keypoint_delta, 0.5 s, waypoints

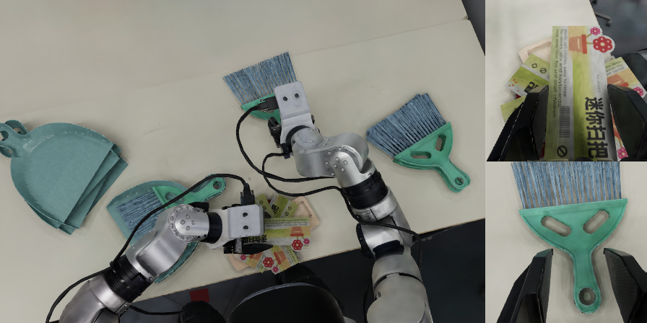R 76 885 333, -20 74 64, 96 0 29, 41. L 40 884 123, 81 58 1, 2 -2 -100, 47. Camera 937, 0 96 27, 100 0 0

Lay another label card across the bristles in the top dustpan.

R500500500496500499505500501 L448483464493513609434511577
